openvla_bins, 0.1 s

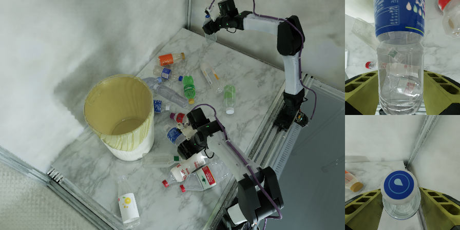R 197 -490 1279, -46 -25 85, 69 -70 16, 61. L 67 138 971, -29 37 88, 76 -47 45, 60. Camera 1029, -1 -51 -86

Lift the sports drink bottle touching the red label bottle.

132 129 138 125 128 135 147 128 128 128 128 128 128 147
